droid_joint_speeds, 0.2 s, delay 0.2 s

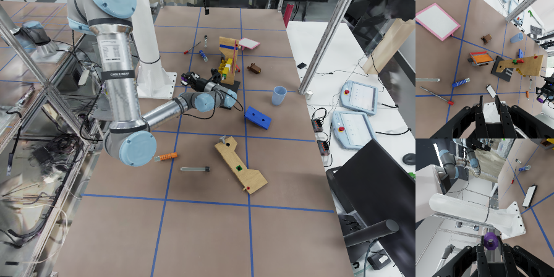R joints 43 -82 105 -98 200 -37, 244 -230 263, -76 63 -15, 29 12 -95, 35. L joints -52 -83 -138 -116 -132 -81, 328 323 345, 9 -45 -89, 17 -87 46, 33. Camera 414 -1141 1008, -3 58 -82, 100 6 0

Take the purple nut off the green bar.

[0.01, 0.04, 0.01, -0.17, -0.89, -0.13, 1.00, 0.00, 0.00, 0.00, 0.00, 0.00, 0.00, 0.63]
